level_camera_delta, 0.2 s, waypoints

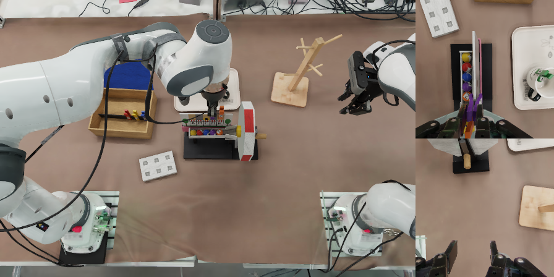R 437 741 370, -22 97 -5, 8 7 99, 45. L 7 757 368, 0 100 -2, 2 2 100, 14. Camera 1046, -1 95 32, 100 1 0

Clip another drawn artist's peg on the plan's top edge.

R500500500500500500499 L502505500500500500486
